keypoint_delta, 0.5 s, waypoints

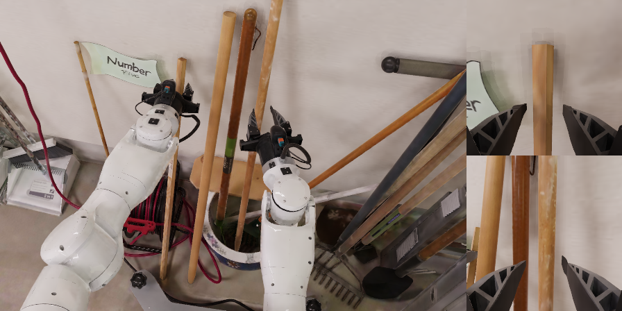R 75 920 566, -18 14 97, 98 10 16, 44. L -144 971 691, 15 42 89, 98 8 -20, 46. Camera 1784, 0 90 45, 100 0 0

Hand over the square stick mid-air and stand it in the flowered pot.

R508494464503502500494501499 L498504505495500501503501499
